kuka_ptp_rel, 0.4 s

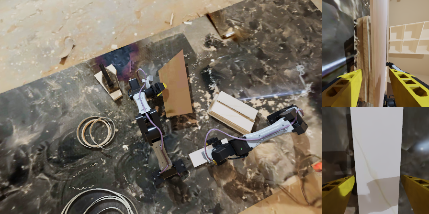R joints 91 135 106 -43 2 4, -8 124 20, 2 31 -95, 100 -4 1, 94. L joints -3 136 97 -38 72 -8, 457 221 85, 2 -96 -29, -8 -29 95, 54. Camera 114 395 1023, 25 -11 -96, -42 -91 0

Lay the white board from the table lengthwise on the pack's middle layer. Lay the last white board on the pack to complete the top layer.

R: PTP_REL {A1 0.00, A2 0.00, A3 0.00, A4 -0.13, A5 0.00, A6 0.00}
R: GRIP(53.8)
L: PTP_REL {A1 -0.12, A2 -0.09, A3 0.07, A4 0.00, A5 -0.14, A6 -0.05}
L: GRIP(52.5)
